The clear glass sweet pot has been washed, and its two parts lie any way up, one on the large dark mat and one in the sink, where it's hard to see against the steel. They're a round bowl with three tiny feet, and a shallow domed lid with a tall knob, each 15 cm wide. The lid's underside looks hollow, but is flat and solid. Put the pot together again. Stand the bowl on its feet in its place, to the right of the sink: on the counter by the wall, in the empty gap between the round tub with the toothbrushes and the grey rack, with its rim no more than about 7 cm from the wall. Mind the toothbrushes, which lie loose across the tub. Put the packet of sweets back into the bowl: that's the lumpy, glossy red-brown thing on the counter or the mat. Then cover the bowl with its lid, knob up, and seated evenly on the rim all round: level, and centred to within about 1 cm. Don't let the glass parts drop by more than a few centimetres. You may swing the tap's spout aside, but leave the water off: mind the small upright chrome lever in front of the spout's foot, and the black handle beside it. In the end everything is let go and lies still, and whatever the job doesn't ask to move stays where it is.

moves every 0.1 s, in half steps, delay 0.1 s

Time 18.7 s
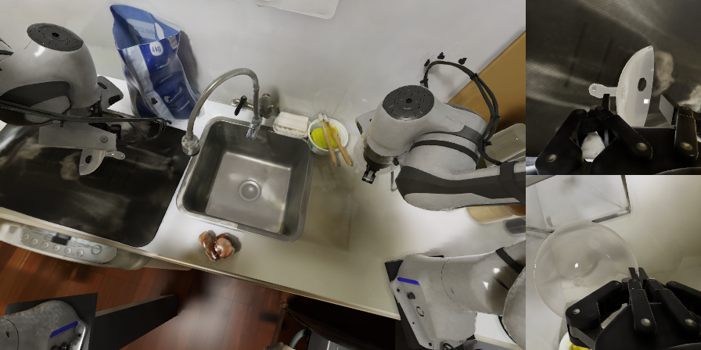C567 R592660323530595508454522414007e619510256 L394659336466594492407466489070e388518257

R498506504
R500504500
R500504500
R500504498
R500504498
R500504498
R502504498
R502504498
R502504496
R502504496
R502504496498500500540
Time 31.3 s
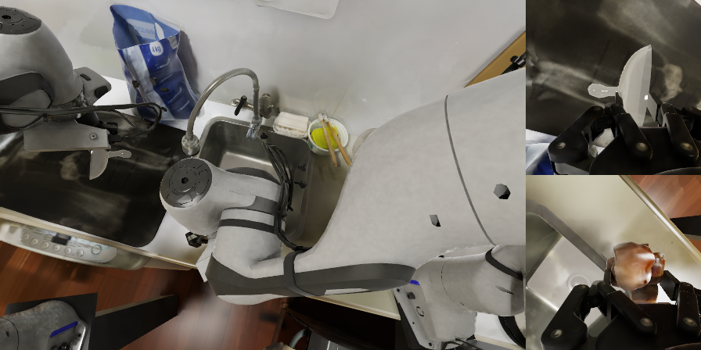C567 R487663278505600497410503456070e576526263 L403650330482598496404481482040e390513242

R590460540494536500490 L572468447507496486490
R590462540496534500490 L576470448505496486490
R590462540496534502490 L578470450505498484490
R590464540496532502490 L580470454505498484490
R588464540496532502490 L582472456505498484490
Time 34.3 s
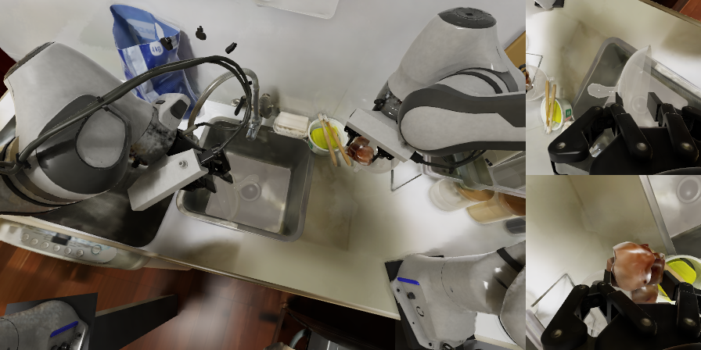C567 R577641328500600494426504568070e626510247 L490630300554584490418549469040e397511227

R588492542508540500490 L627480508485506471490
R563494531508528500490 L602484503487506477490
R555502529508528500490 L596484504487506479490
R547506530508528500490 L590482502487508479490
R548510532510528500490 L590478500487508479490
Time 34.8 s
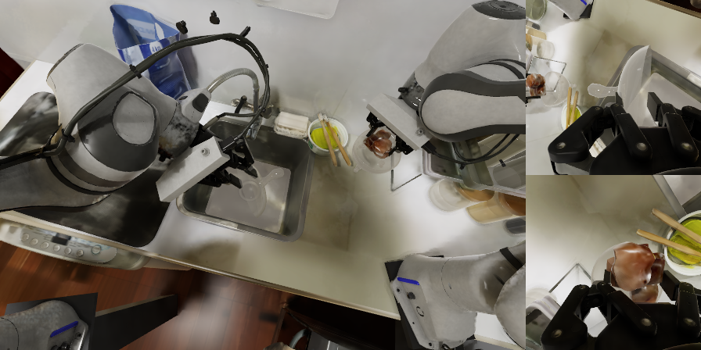C567 R590641334500600495442504581070e627510246 L503628302564576486425557467040e401513236

R537510528510522500490 L576480497487508483490
R529518525508520500490 L572482497487508483490
R521522521508518500490 L566482497487508483490
R517524521508516500490 L564482497487508483490
R517524519508514500490 L560482497489508484490
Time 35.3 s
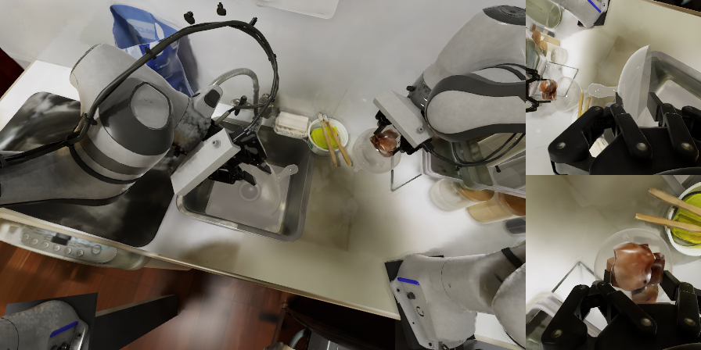C567 R595644336500600497454503589070e627510246 L510627304570570483429562466040e403515241

R515522519506512500490 L556482497489506484490
R515520519506512498490 L554482498489506484490
R515520521506512498490 L552482498489506486490
R515518519508510500490 L550482496489508486490
R511512520508508500490 L544482496491508488490
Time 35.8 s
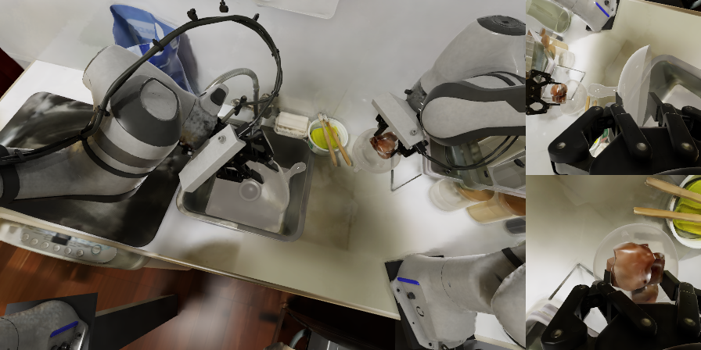C567 R597647337500600497461503592070e626510249 L514627305573566481432564465040e405516245

R509508516506504500490 L538482494492506490490
R507502516506502500490 L534484494492506490490
R507500516506502500490 L532484493492506492490
R507500516506502500490 L530484493494506492490
R507500516506502500490 L530484493494506492490
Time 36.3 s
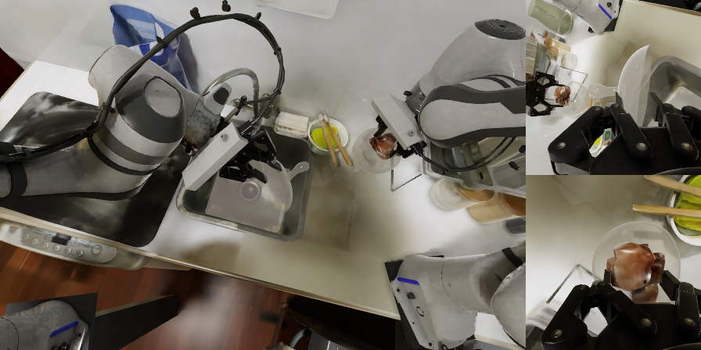C567 R598648337500600498463502593070e625510250 L516626305574565480433565465040e405516246

R507500512 L526486495494504494490
R502502508 L518492497496502496490
L510498498
L504500498
hold
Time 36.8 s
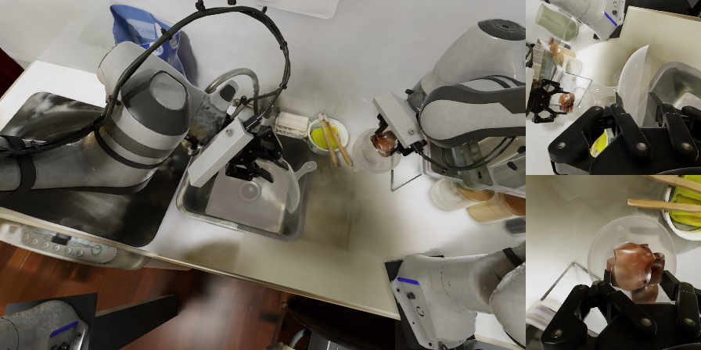C567 R598649339500600500463500593070e624510251 L519624304575562477434566464040e406517248

hold
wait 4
R498522498
R496544498
R496556498
R496562498
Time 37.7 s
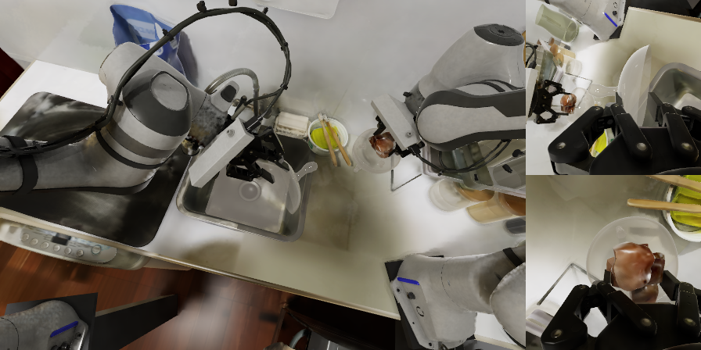C567 R598651339500600501463499593070e623510253 L520625304575561476434566464040e406517248

R494556500
R492548502
R492532502
R492528502
R490524502
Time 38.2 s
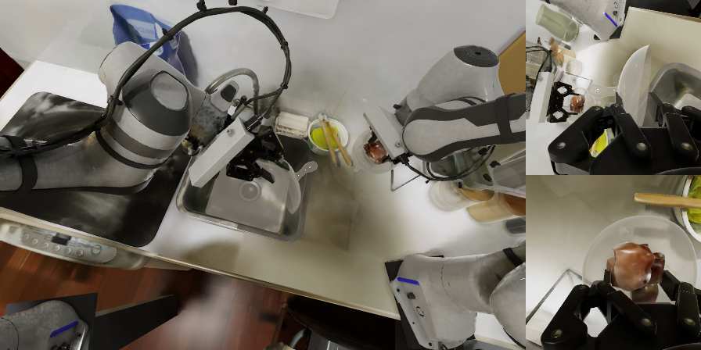C567 R599660339501600501463500593070e620511261 L520624304575561476434566464040e406517248

R490522502
R490516502
R492516502
R492516502
R492520502
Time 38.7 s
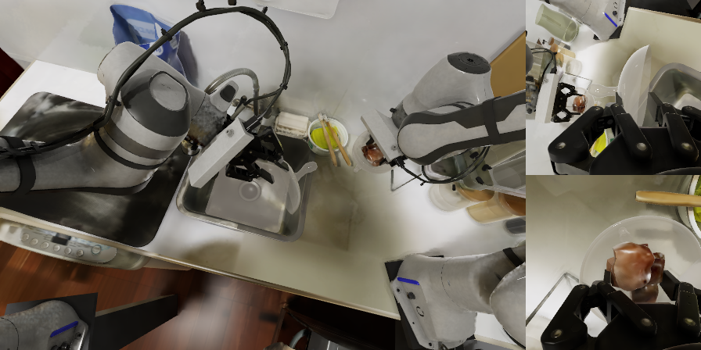C567 R599664339501600501464500593070e618512265 L519624304575562476434566464040e406517247

R492520502
R492516502
R492510502
R492504502
R492500504
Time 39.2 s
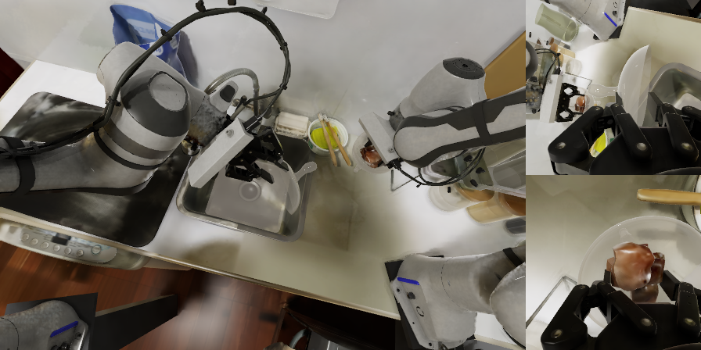C567 R599666338501600501465500594070e617513267 L519624304575562477434566464040e406517247

R490500504
R492500504
R492500504
R496500504
hold
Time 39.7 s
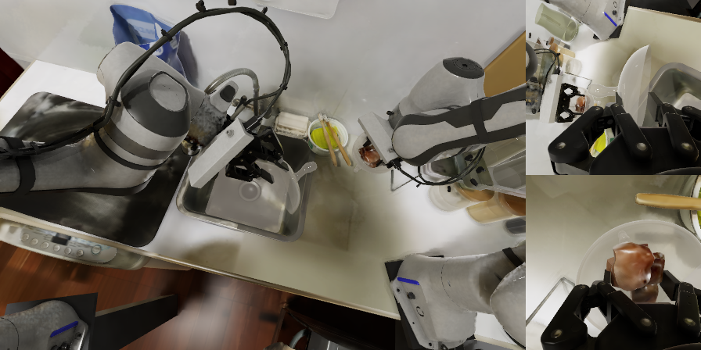C567 R598666339500600500463500593070e616513268 L519624304575562477434566464040e406517247

hold
hold
R504500498
hold
hold
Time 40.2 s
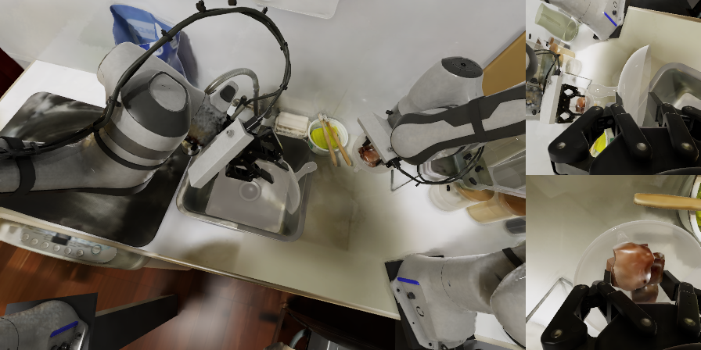C567 R597666339500600500463500593070e616513268 L519624304575562477434566464040e406517247

hold
hold
R500498498500500500514
R500498498500500500510
R500498498500500500510
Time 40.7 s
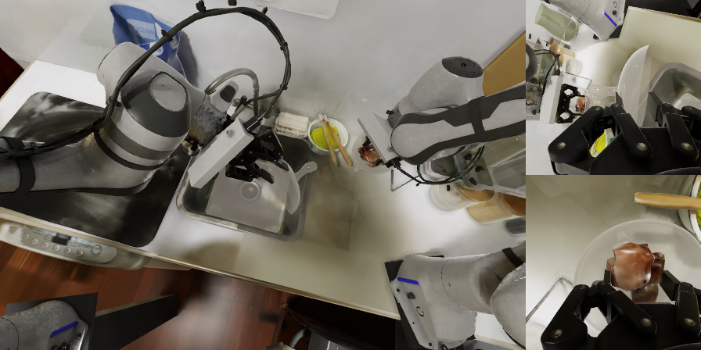C567 R598666339500600500463500593073e616513268 L519624304575562477434566464040e406517247

R502500498500500500505
R502478498
R502456498
R500434498
R502420498
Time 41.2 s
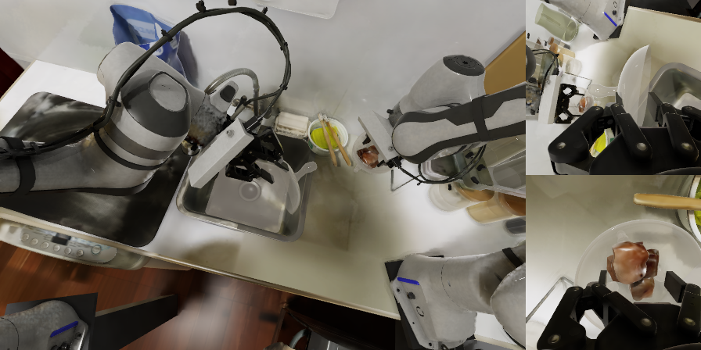C567 R597665339500600500463500593080e617512266 L519624304575562477434566464040e406517247

R502412498
R506412496
R489418488494502510500
R473422479487502523500
R451436470483500531500
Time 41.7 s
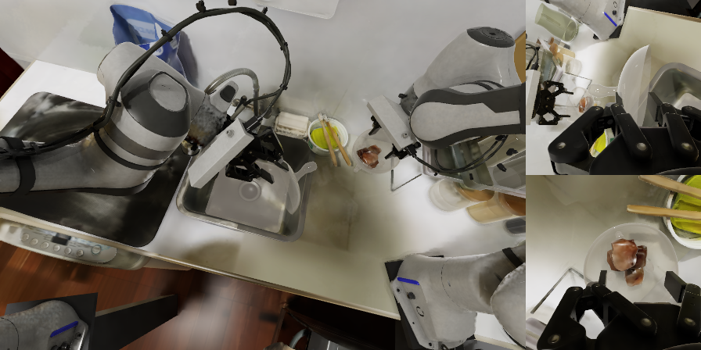C567 R596651339497600498462501593080e623510254 L519624304575562477434566464040e406517247

R432446465484498535500
R424454461484496535500
R420458460485496533500
R422456462485496531500
R424452463487496531500
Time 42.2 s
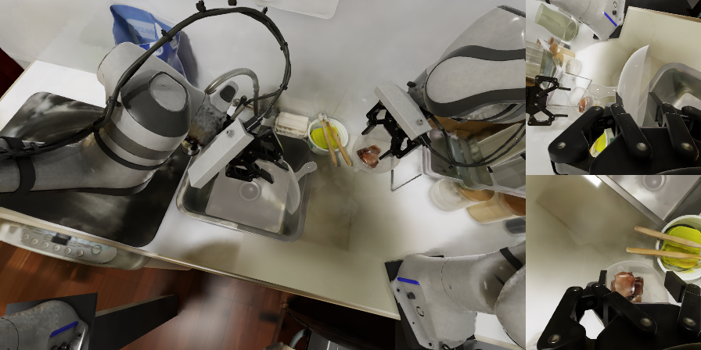C567 R583642332476596487461503592080e628510248 L519624304575562477434566464040e406517247

R426448463487496533500
R428446465487498533500
R432442465487498533500
R434440465488498535500
R434438467488496535500
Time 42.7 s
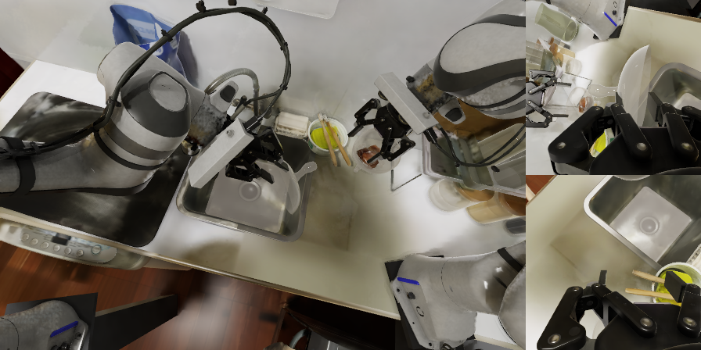C567 R568633324458588478457502590080e631511245 L519624304575562477434566464040e406517247

R436438467486496537500
R436440467486496537500
R436440467486498539500
R441448469486498537500
R447458472487498533500
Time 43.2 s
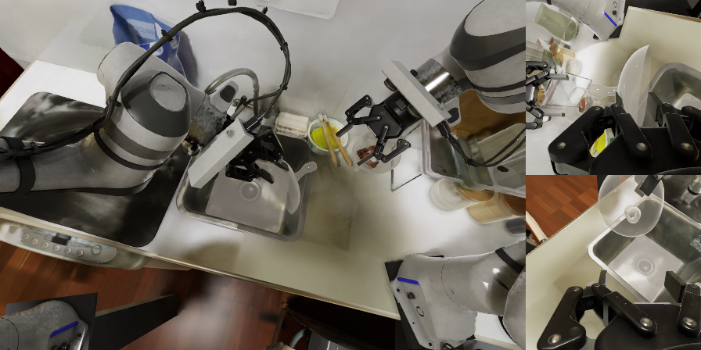C567 R555622317439572468453499588080e634511244 L519624304575562477434566464040e406517247

R457468478489498529500
R471480487493500518500
R478494491493500516500
R480502493493500514500
R482510493493500512500
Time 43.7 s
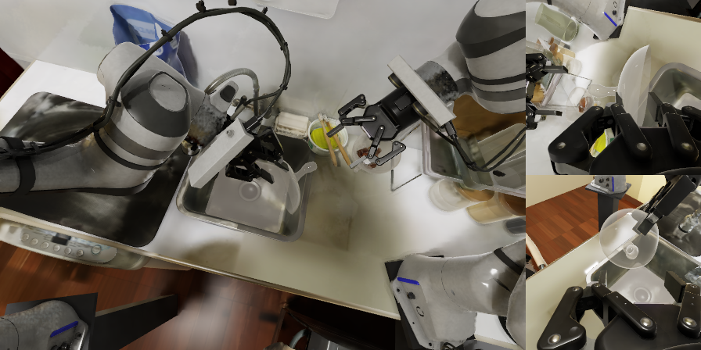C567 R547615312428558463452495587080e635511245 L519624304575562477434566464040e406517247

R484516495492500508500
R486518495492500508500
R486516497492500506500
R488516497492502506500
R490516500494502504500
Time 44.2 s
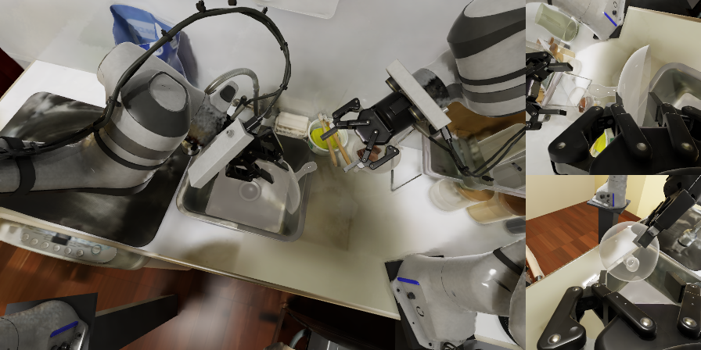C567 R543615310423550460451493587080e634511248 L519624304575562477434566464040e406517247

R496516502
R500514504
R502514506
R504512506
R504512506
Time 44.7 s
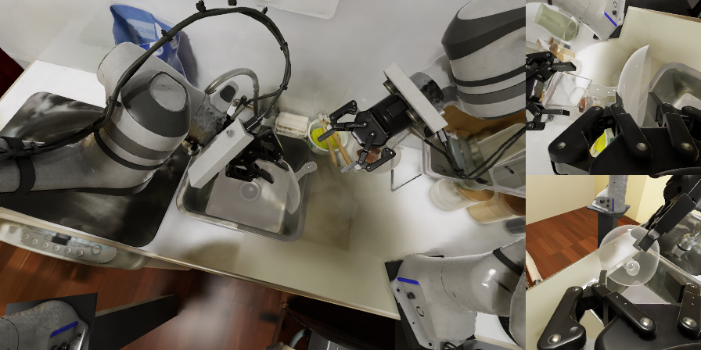C567 R542615309422548459451493587080e632511250 L519624304575562477434566464040e406517247

R504512506
R502510506
R500506504
R500502504
R500500504
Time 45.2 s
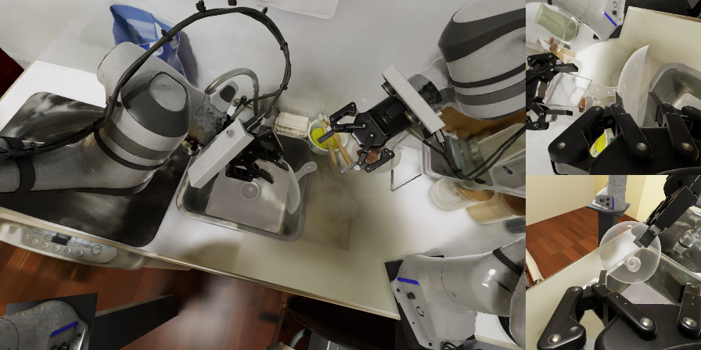C567 R542617310422548459451494587080e632511251 L519624304575562477434566464040e406517247

hold
hold
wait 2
R484506493504498500480
R469512487508494500480
R467514487508494500482
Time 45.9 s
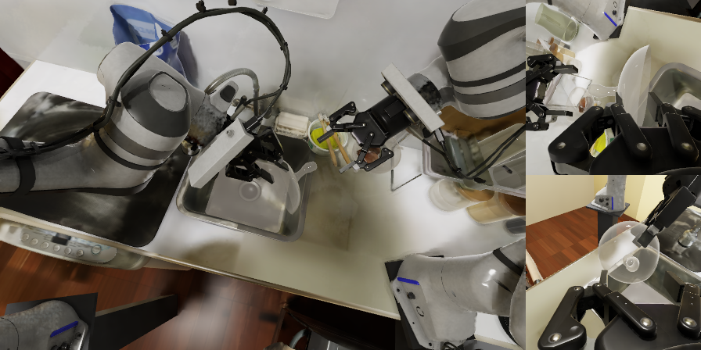C567 R542617310422548460451494587073e631511251 L519624304575562477434566464040e406517247

R467520485508494500491
R469522487508494500500
R478520491508496502500
R480520491508496502500
R482518491506496502500
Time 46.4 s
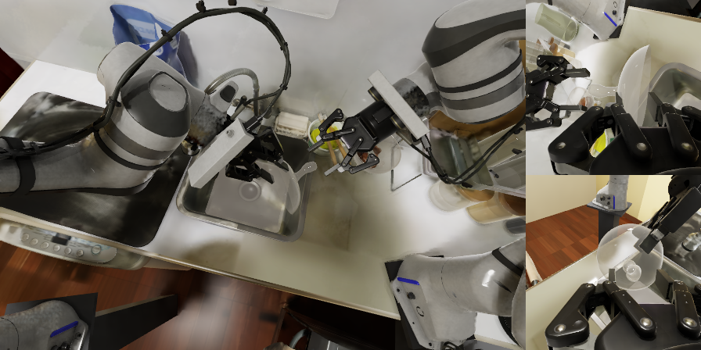C567 R537619308423549459450493586060e629510252 L519624304575562477434566464040e406517247

R482518491506498502500
R482518491506498500500
R481518489506498500500
R481518489506496500500
R485518489506498502500
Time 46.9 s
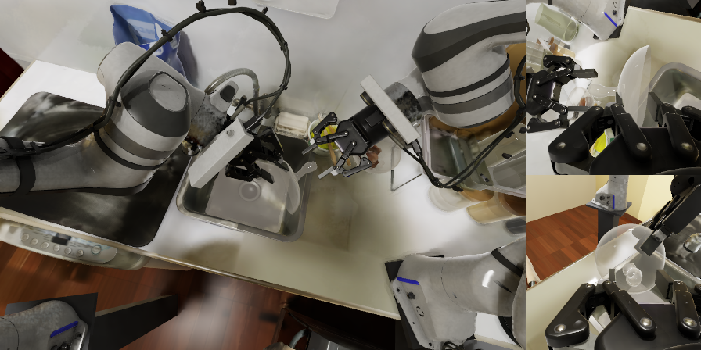C567 R534620306423549459450493586060e627510253 L519624304575562477434566464040e406517247

R490516492506498502500
R496512494506498502500
R498510494506498502500
R498508496506498502500
R498508496
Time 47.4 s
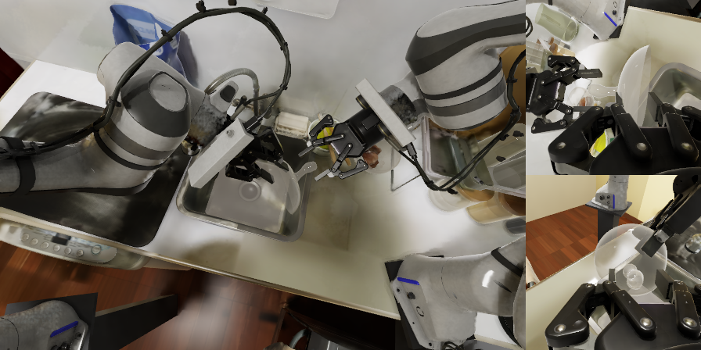C567 R532621306423549459449493586060e626510254 L519624304575562477434566464040e406517247

R500508494
R500506494
R502504494
R502502496
hold
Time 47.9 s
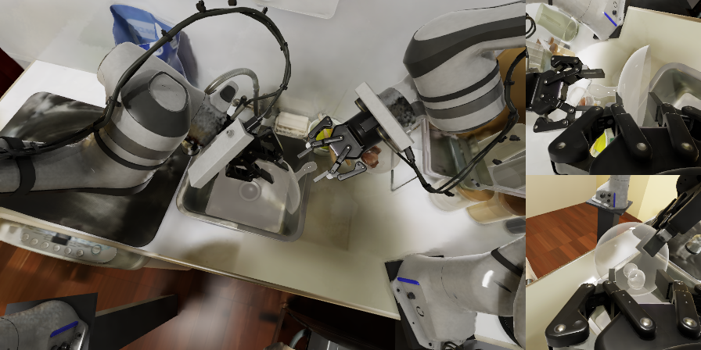C567 R532623305423550459449490585060e626510254 L519624304575562477434566464040e406517247

hold
hold
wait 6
R500496500500500500460
R500496500500500500460
R500496500500500500460
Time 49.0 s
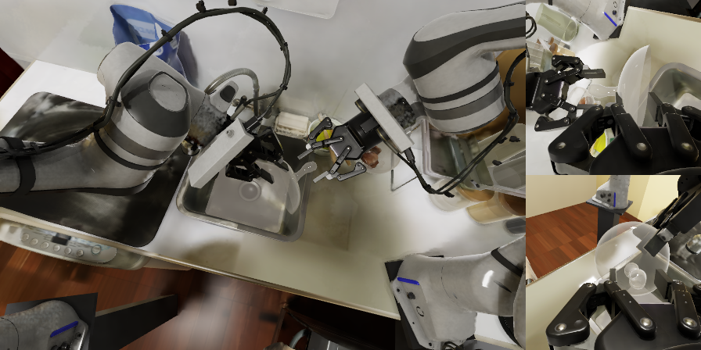C567 R532623305423550459449490585053e626510254 L519624304575562477434566464040e406517247

R502498500498500500460
R502498500498500498462
R502500500498500498471
R502500500498500498476
R502500500498500498476
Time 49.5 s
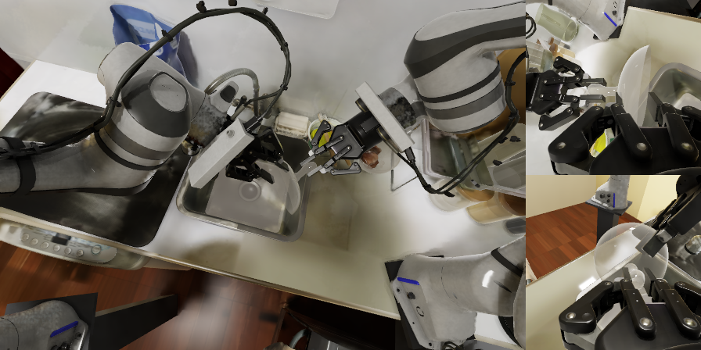C567 R532622305423549460449490585024e626510254 L519624304575562477434566464040e406517247

R502500500498500498476 L500500502500500500532
L500500502500500500532
L500500502500500500532
L500502498500500500525
L482492501498500500516
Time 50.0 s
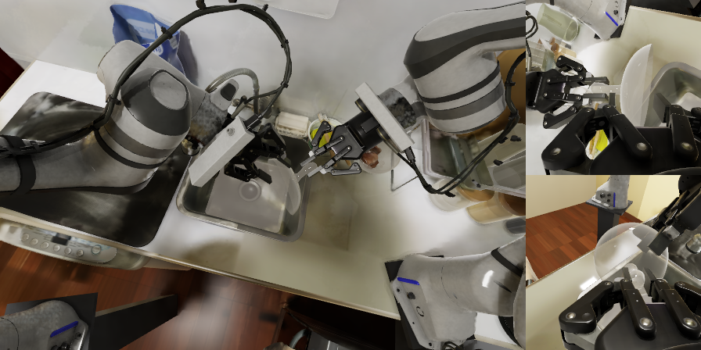C567 R532623305423550459449491586024e626510254 L520624305575562477435567464060e406517247

L464480506498500500507
L448466508
L438454509
R523488513508498490490 L430448503
R547478526515496477490 L426446497
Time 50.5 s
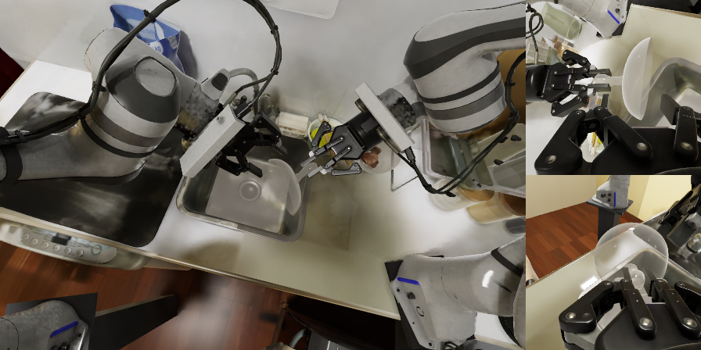C567 R533623305424550459448492585024e627510253 L516620309576561478435567464072e404516246

R568472539521498467490 L441462489
R576466545524498463490 L457476482
R580472544526498461490 L471490477
R580482542528498459490 L479498477
R580494542528498457490 L481500479
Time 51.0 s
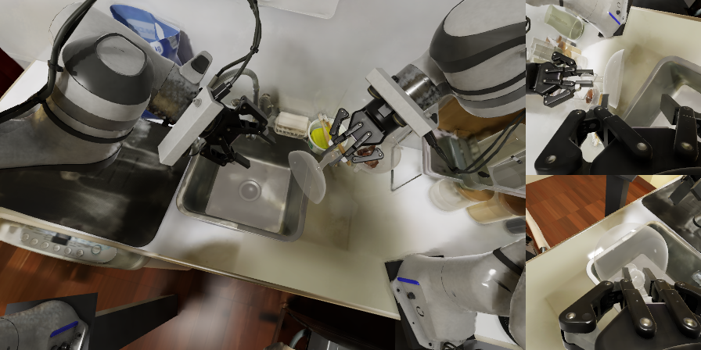C567 R546621312439571464444493582024e633511246 L509614310576561478436568464072e401514241

R580502542526496457490 L483498481
R580506542524496457490 L485496485
R580510544524494459490 L490494490
R580510546522494459490 L494496494
R578510546520492461490 L498498496
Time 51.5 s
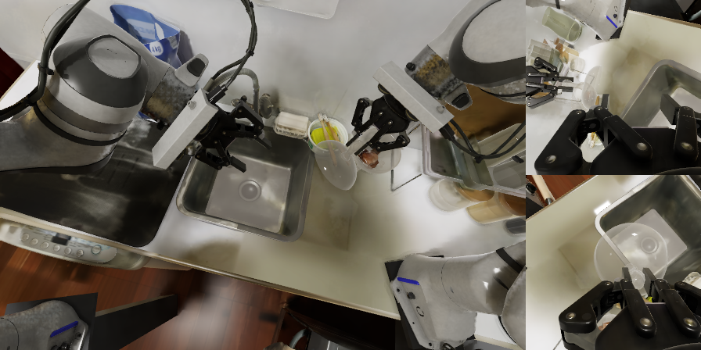C567 R562622320464590476440497580024e635512238 L507614308575561477435566464072e400513240

R578510546518492461490
R578510546516492461490 L504502500
R576510549514492463490 L504502502
R576510549512490463490 L504502502
R552508538507492474490 L504502504
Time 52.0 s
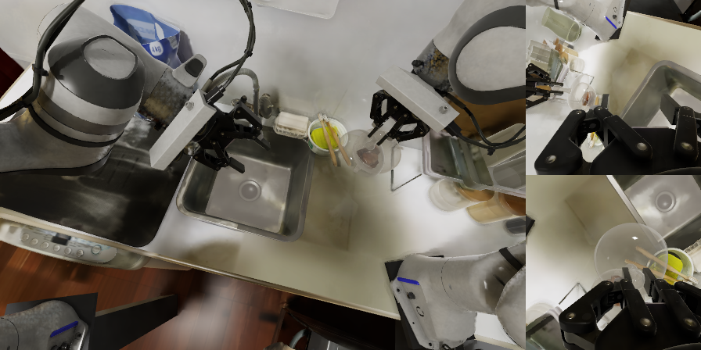C567 R577623327486598487437502578024e633511236 L507614307575562476434566464072e399513239

R546510534503492476490 L504502504
R540512532501492478490 L504502504
R542512532501490478490 L504502504
R531512525499492482490 L504502504
R525514521497492482490 L504502504
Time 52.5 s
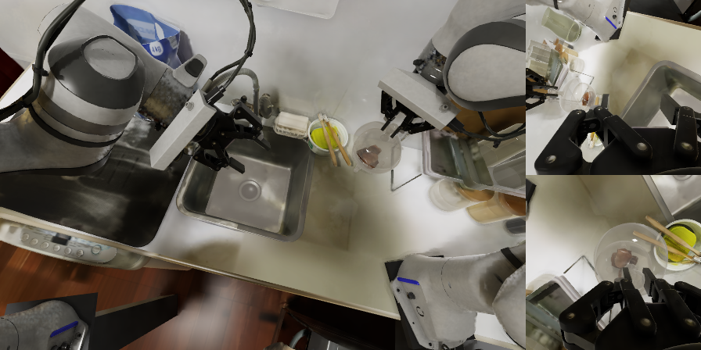C567 R588624334503600493436507576024e630511238 L507614307575562476434566464072e399513239

R519518517495492482490 L502502504
R515518515495492482490 L502502504
R513520515493492484490 L504500504
R513518513493492486490 L504500504
R513518513493492486490 L504498504
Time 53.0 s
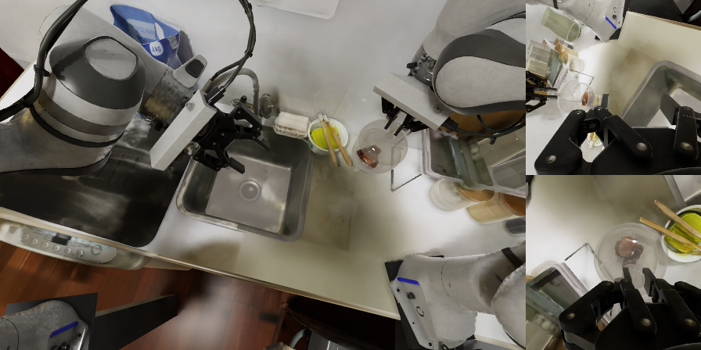C567 R592627337512599494435512575024e627510241 L507614307575561476434566464072e400513239

R515516511493492486490
R510514510493494488490
R506510508494494490490
R502508504494494492490
R502504502494496494490
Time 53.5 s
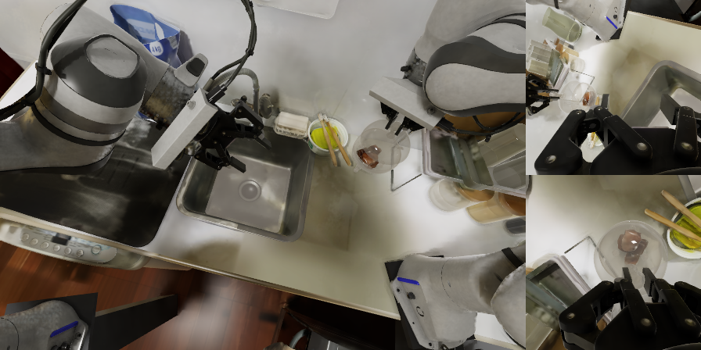C567 R594629338517598494434516574024e625510244 L507614308575561476435566464072e400513239

R500504500494496496490
R502504500494496496490
R500504500494496496490
R500502500496496498490
R500502502
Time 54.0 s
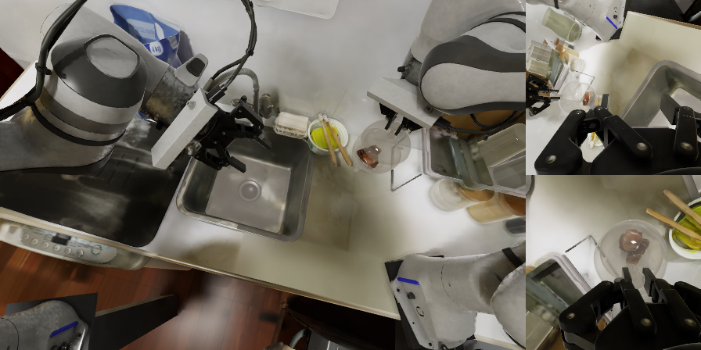C567 R594629338519598493434519573024e624510245 L507614308575561476435566464072e400513239

hold
hold
hold
hold
hold
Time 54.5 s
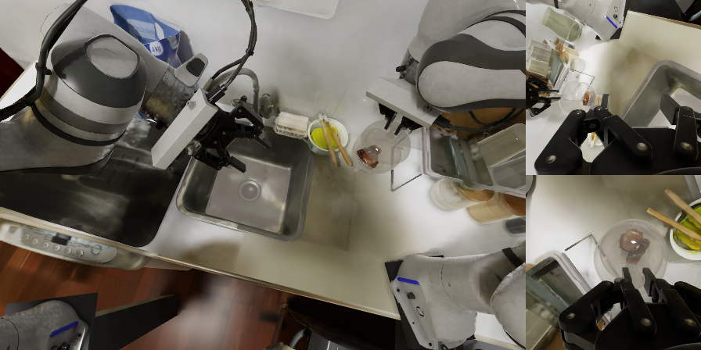C567 R594629339520598492433520572024e623510247 L507614308575561476435566464072e400513239

hold
R498512496
R498524496502500502490
R496530494
R496536496
R496536498
R496534500
R496534500504500504490
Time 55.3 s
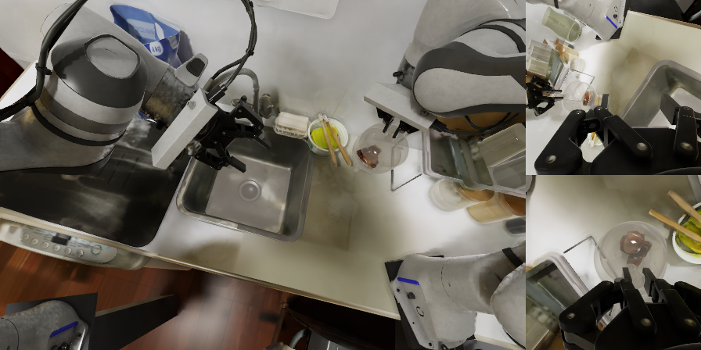C567 R594633338520598491433520571024e623510248 L507614308575561477435566464072e400513239

R496532502506500504490
R498532500506500504490
R498528500
R500522500
R500516502
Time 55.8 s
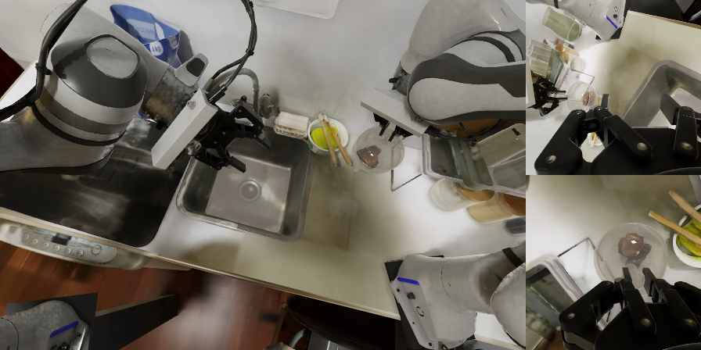C567 R594636338519598492432519571024e622510249 L507614308575561477435566464072e400513239

R500512502
R498512502
R500510500
R500506498
hold
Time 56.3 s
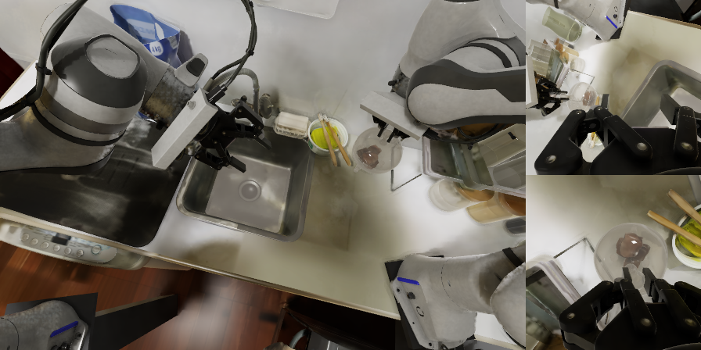C567 R594638338518598493432518571024e622510250 L507614308575561477435566464072e400513239

hold
hold
hold
R500498500500502498536
R500498500500502500536
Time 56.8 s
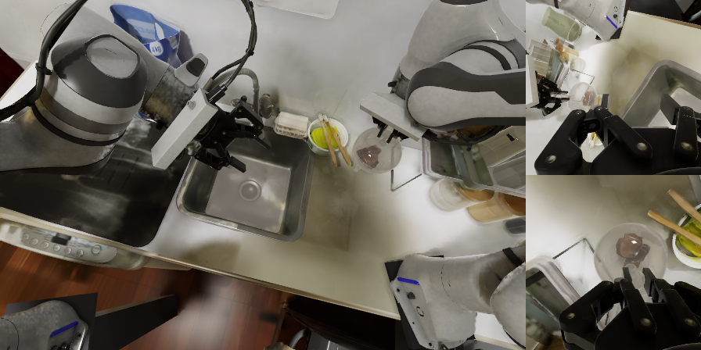C567 R594638338518598494432517571024e622510250 L507614308575561477435566464072e400513239

R500498500500500500536
R500498498498500500528
R500474498498500500519
R500450498498500500510
R500426498
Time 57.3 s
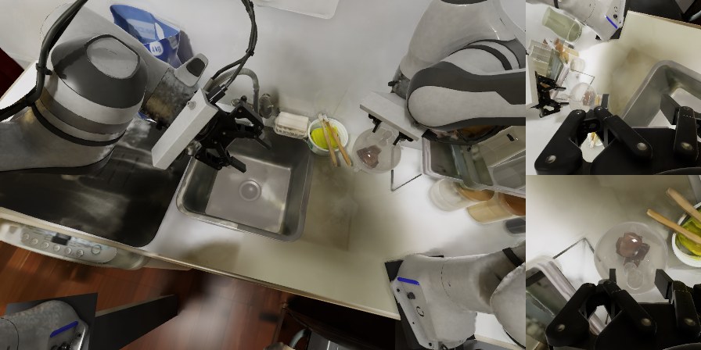C567 R594637338519598494433517572059e622510249 L507614308575561476435566464072e400513239

R498412496
R490412494502490500500
R480418493506480500500
R474426491508474498500
R471430489508472496500
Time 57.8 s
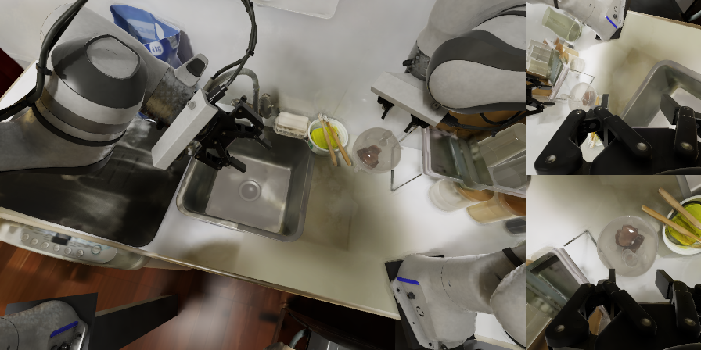C567 R593623340519598499431514571060e625510241 L507614308575561476435566464072e400513239

R479450489504478496500
R488470491500484496500
R496486492496490498500
R498496494494492498500
R498500494494492498500
